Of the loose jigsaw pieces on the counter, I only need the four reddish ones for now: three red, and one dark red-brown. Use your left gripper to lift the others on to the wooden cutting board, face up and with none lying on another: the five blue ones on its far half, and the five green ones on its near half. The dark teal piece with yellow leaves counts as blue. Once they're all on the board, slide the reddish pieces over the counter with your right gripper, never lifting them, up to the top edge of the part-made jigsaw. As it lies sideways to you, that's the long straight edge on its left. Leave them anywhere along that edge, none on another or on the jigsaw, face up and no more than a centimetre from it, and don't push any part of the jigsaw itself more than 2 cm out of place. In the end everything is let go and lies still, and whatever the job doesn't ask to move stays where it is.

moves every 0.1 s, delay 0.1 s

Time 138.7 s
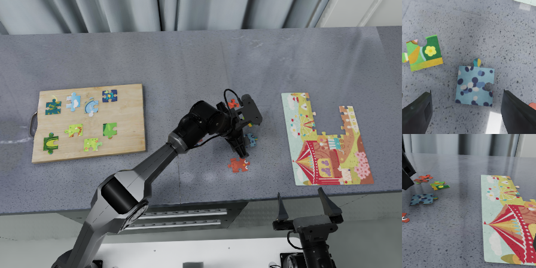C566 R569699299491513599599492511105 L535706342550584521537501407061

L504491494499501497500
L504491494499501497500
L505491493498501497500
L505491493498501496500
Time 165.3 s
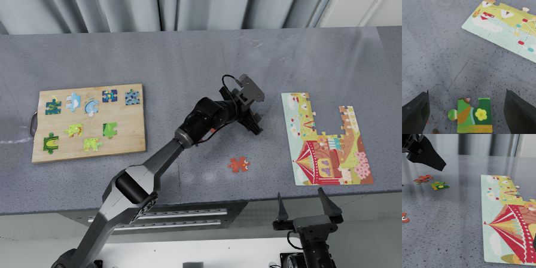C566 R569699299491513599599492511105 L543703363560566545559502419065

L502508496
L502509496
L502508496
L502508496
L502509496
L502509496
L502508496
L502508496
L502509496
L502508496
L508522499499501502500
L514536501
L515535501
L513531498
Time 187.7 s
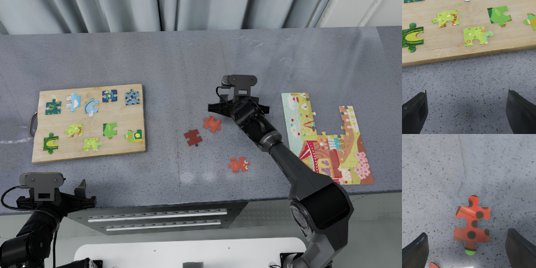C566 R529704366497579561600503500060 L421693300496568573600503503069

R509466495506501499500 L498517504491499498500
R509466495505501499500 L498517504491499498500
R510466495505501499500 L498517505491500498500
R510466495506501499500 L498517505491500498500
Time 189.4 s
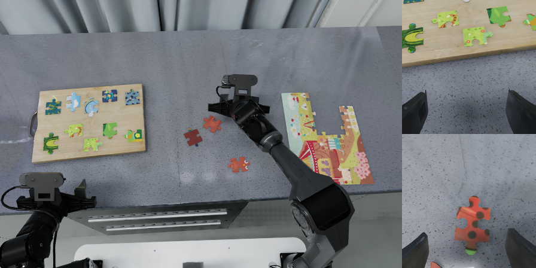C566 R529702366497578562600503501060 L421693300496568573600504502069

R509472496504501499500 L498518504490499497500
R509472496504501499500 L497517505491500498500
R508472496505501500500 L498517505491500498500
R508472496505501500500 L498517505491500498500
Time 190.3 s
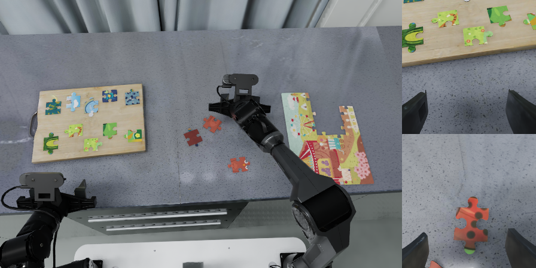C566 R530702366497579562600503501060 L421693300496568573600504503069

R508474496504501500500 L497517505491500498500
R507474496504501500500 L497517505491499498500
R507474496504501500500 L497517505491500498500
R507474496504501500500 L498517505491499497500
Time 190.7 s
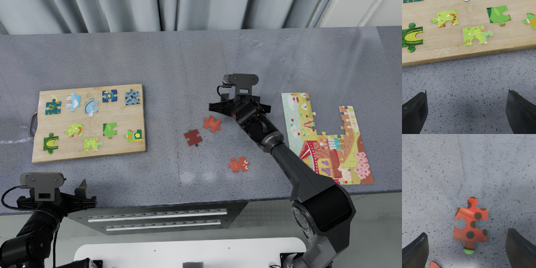C566 R530702366497579562600503501060 L421693300496568573600504502069

R507474496504501500500 L498517505491499498500
R507474496504501500500 L498517505491499497500
R506478497504501500500 L497517505491499498500
R505486499 L497517505491500498500
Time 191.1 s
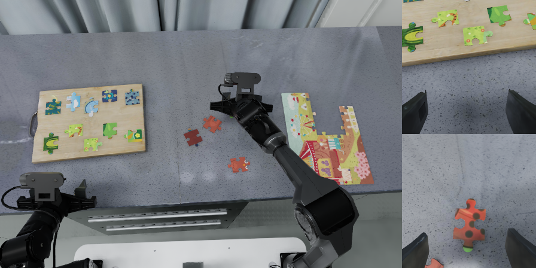C566 R531697365497577564600504500060 L421693300496568573600503503069

R503493500 L498517505491500498500
R503497501 L498517505491500498500
R502497501 L498517505491499498500
R502497501 L497517505491499498500
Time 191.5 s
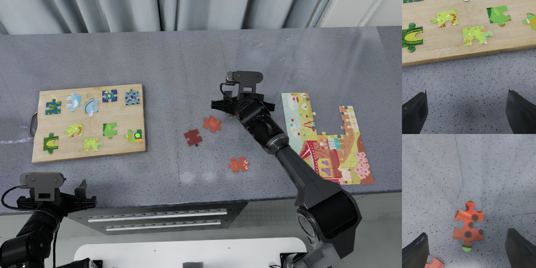C566 R531696365497577564600504500060 L421693300496568573600504502069

R502497501 L497517505491499498500
R502498500 L497517505491500498500
R502498500 L497517505491500498500
R502498500 L498517505491500498500
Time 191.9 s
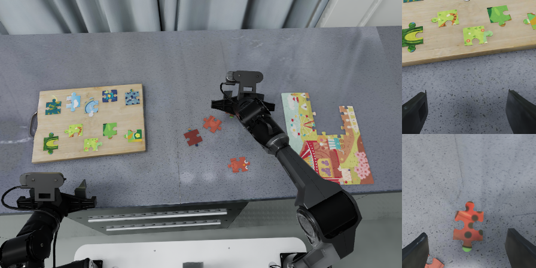C566 R531696365497576564600504500060 L421693300496568573600504502069

R502498500 L498517505491500497500
R502498500 L498517505491499497500
R501498500 L498517504491499497500
L498517504491499497500
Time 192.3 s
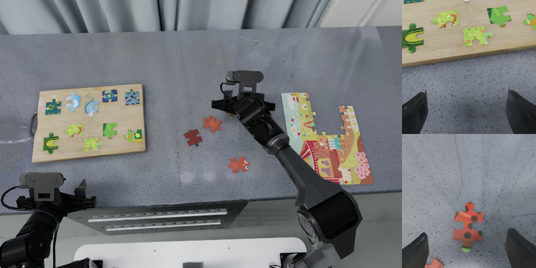C566 R531695365497576565600503500060 L421693300496568573600504502069

L498518504490499498500
L498518504490499498500
L498517504491499498500
L498517505491500498500
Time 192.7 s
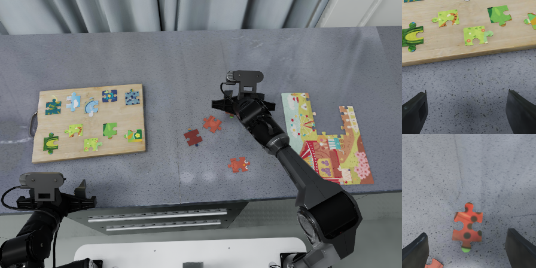C566 R531695365498576565600503500060 L421693300495569573600504503069

L498517505491500498500
L498517505491500498500
R498515502499500499500 L498517505491500498500
R495529505498499498500 L498517505491500498500
R494531505 L498517505491500498500
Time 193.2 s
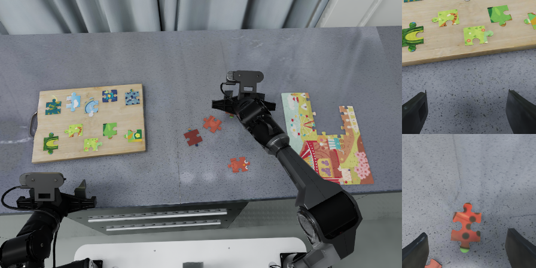C566 R532697365499576565600502500060 L421693300495569573600504503069

R495537505497499499500 L498517505491500497500
R497537506496500500500 L498517505491500497500
R497540506 L498516504492500498500
R497543506498499499500 L499515504492500498500
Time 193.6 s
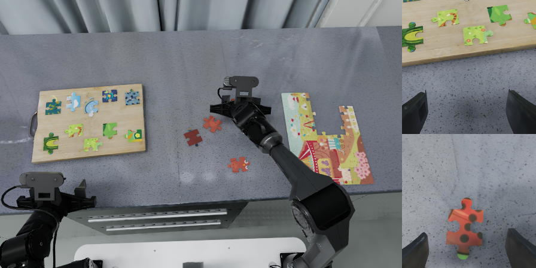C566 R531707367500578562600501500060 L421693300496569573600504502069

R499536504 L499516504491499498500
R499527502498500499500 L498516504492499498500
R499519500 L498515504492499498500
R500515499498500499500 L498515504492500498500
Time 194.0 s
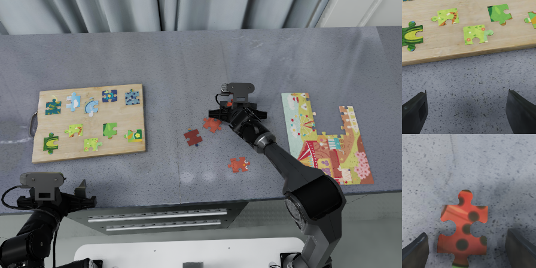C566 R531716368501579562600500499060 L421693300496569572600504503069

R499513499498500499495 L498515504492500498500
R499511499498500499495 L498515504492500498500
R499507498498500500492 L498515504492499498500
R499505498499499500492 L498515504492499498500
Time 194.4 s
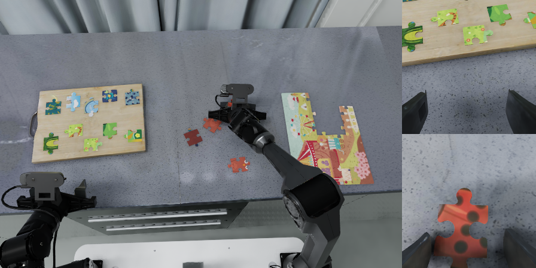C566 R531717368501579562600500499053 L421693300496569572600504502069

R499507498498499499492 L498515504492499498500
R499509498498499499492 L498515504492500498500
R499507498498499499492 L499515504492500498500
R499505498499500500492 L499515504492500498500
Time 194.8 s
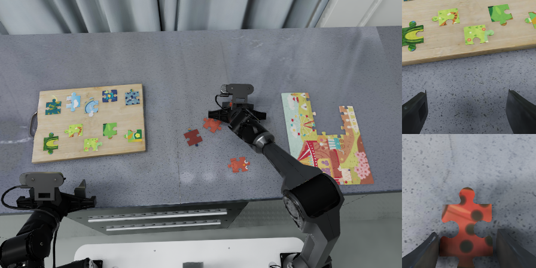C566 R531717368501579562600499499040 L421693300496569572600504503069

R509506500496503500492 L499515504492500498500
R518507502493507501492 L498515504492500498500
R531506507491511501495 L498515504492500498500
R539506509489513501495 L498515504492500498500
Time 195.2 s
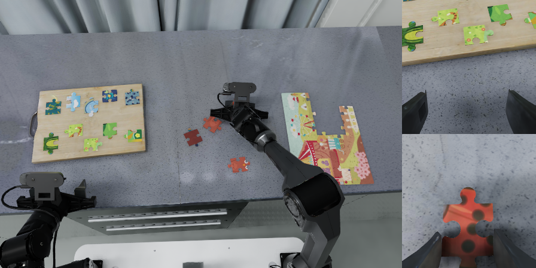C566 R535717370503580559600500494039 L421693300496569572600504502069

R535506507490511501506 L499515504492499498500
R536506507489511502500 L499515504492499497500
R537506508489511502500 L498515504492499497500
R535507507489510502500 L498515504492500498500
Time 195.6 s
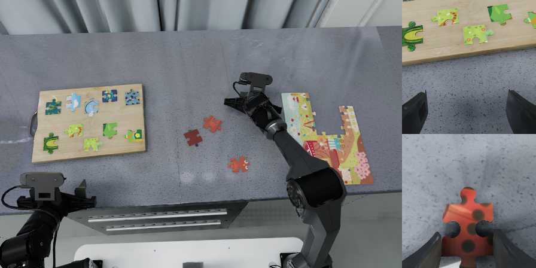C566 R549716375510586550598501479039 L421693300496569572600503503069

R537506507489510503500 L498515504492500498500
R538506507489509504500 L498515504492500498500
R536505507490508504500 L499515504492500498500
R522506493493504501500 L499515504492500498500
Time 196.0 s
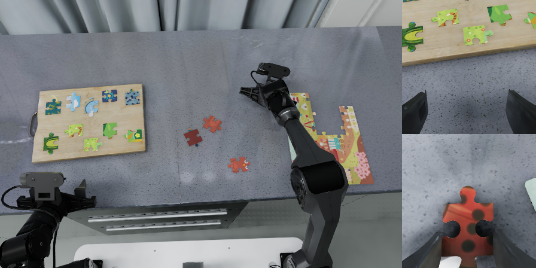C566 R560716379512589543595501470039 L421693300496569572600504502069

R507506480496500499500 L499515504492499497500
R499506480 L498515504492499498500
R497505487 L498515504492499498500
R496504493499500501514 L498515504492500498500
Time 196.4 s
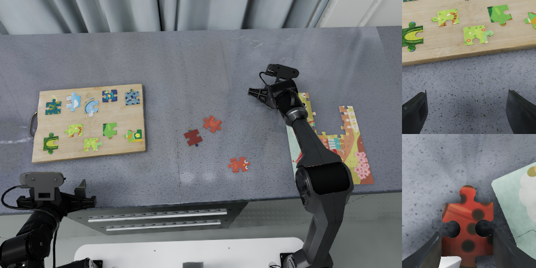C566 R563716376514590541595499470039 L421693300496569572600503503069

R497504495499500501513 L498515504492500498500
R497503496499500501508 L498515504492500498500
R496500497 L499515504492500498500
R496500498 L499515504492500498500
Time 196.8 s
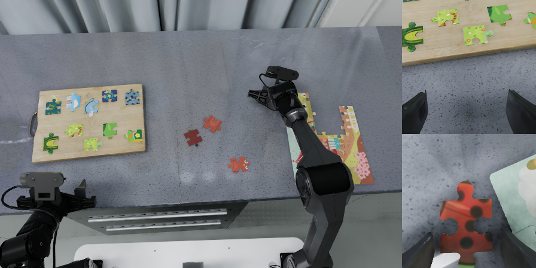C566 R563717375514591540595499469051 L421693300496569572600504502069

R496500498 L499515504492499498500
R497492497500500503500 L498515504492499498500
R497483496500501505500 L498515504492499498500
R494468492500500505521 L498515504492500498500
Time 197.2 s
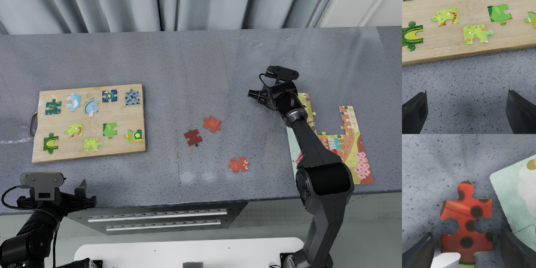C566 R562716375513591541595500469051 L421693300496569572600503503069

R491456489500499503521 L498515504492500498500
R492466490499499502510 L498515504492500498500
R493482493 L498515504492500498500
R496497496 L498515504492499498500
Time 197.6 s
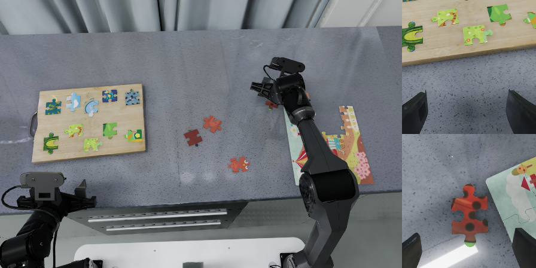C566 R562704373512590542595502469071 L421693300496569572600504502069

R498502497499499501500 L499515504492499498500
R498502498 L498515504492499497500
R498502498 L498515504492500498500
R498502498 L498515504492500498500
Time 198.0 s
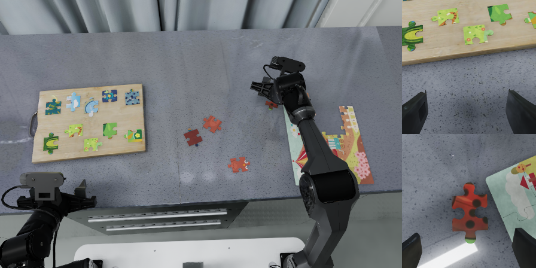C566 R562704373512590541595502469071 L421693300496569572600503503069

R498502498 L499515504492500498500
R498501499 L499515504492500498500
R498500499 L498515504492499498500
L498515504492499498500
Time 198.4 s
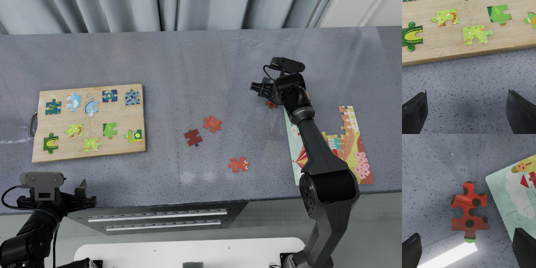C566 R562705373512590541595502469071 L421693300496569572600503503069

R498500499 L498515504492499498500
L498515504492500498500
R498500499 L498515504492500498500
L498515504492500498500
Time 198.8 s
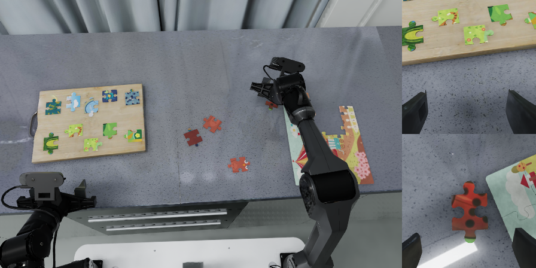C566 R561705373511590541595502469071 L421693300496569572600503503069

L499515504492500498500
L499515504492500498500
L499515504492500498500
L498515504492499498500
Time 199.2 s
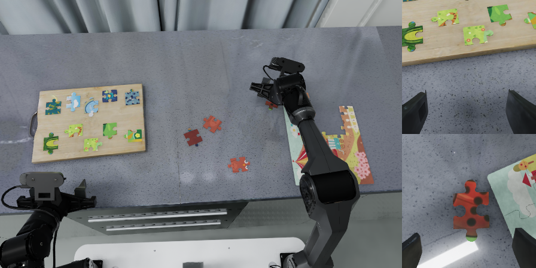C566 R561705373510591541595503470071 L421693300496569572600503503069

R489498497501492499495 L498515504492499498500
R477497495502484499495 L498515504492499498500
R470497492503479498495 L498515504492500498500
R467499492504477499500 L498515504492500498500
R467500491504476499500 L498515504492500498500
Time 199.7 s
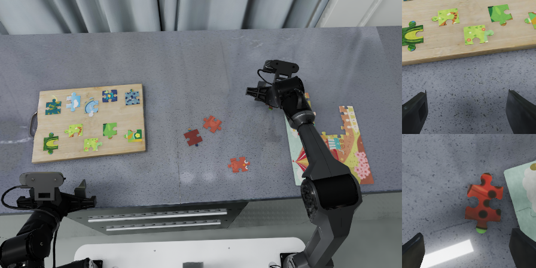C566 R554704369502589545600502491065 L421693300496569572600503503069

R468501491504476499500 L499515504492500498500
R469501491504477500500 L499515504492500498500
R468501492504477500500 L499515504492500498500
R468501492504477501500 L498515504492499498500
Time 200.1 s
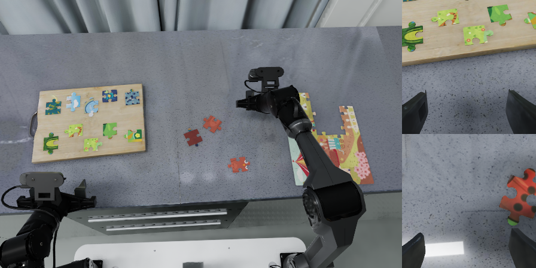C566 R546704366492588547599501514065 L421693300496569572600503503069

R467501492504477501500 L498515504492499498500
R467501491504477502500 L498515504492500498500
R467501490504477502500 L498515504492500498500
R467501490504477503500 L498515504492500498500
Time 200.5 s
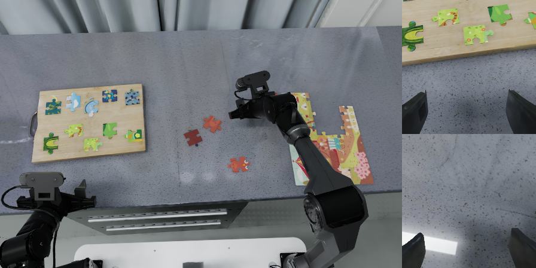C566 R538704362480586547592500539065 L421693300496569572600503503069

R467501490504477503500 L499515504492500498500
R466503489503477503500 L499515504492500498500
R466505488502477504500 L499515504492499498500
R466506488501478504500 L498515504492499498500
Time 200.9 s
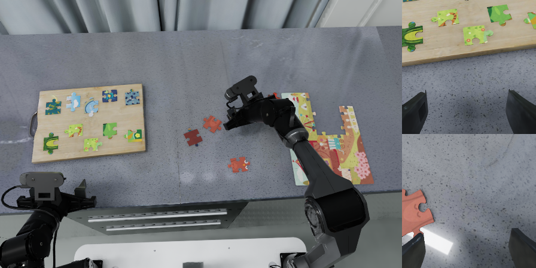C566 R529705358465584542576499564065 L421693300496569572600503503069

R469505488500480505500 L498515504492499498500
R474506490499484504500 L498515504492500498500
R477508490498487504500 L498515504492500498500
R479511490497489504500 L498515504492500498500
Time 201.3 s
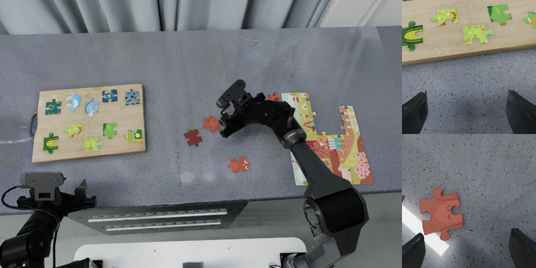C566 R523704356457582539565498576065 L421693300496569572600503503069

R480512491496490504500 L498515504492500498500
R481511491495491504500 L498515504492500498500
R482511491495492504500 L499515504492499498500
R484509492495494504500 L499515504492499498500
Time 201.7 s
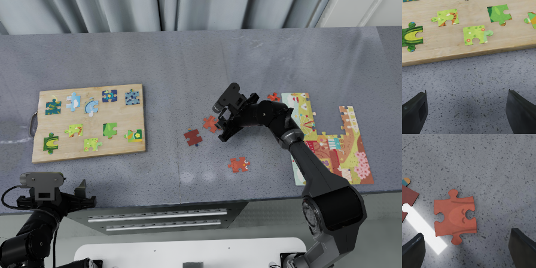C566 R520706354453581535556497583065 L421693300496569572600504502069

R486507494496496504500 L498515504492499497500
R489507495495498504500 L498515504492500498500
R492506497496500503500 L498515504492500498500
R494505499496501503500 L498515504492500498500
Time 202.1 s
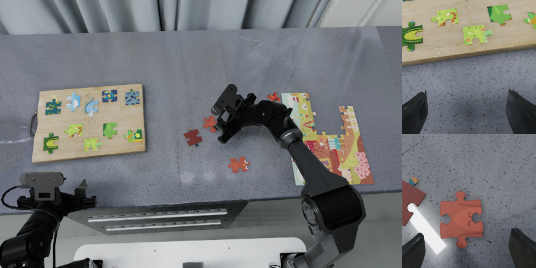C566 R519706354452581534554497584065 L421693300496569572600503503069

R494505499496501503500 L498515504492500498500
R493505499496501503500 L499515504492500498500
R493505499496501503500 L499515504492500498500
R493505499496501503500 L499515504492499497500
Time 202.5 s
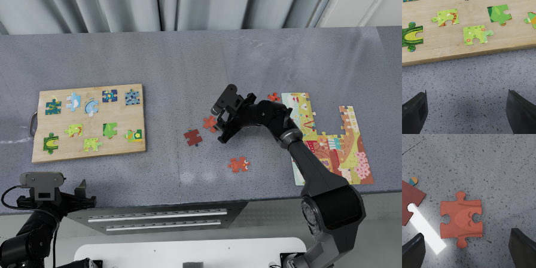C566 R519706354452581534554497584065 L421693300496569572600504502069

R494505499496501503500 L498515504492499498500
R493505499496501503500 L498515504492499498500
R494504499497500503500 L498515504492500498500
R494503499497500503500 L498515504492500498500
R494502499497501503500 L498515504492500498500
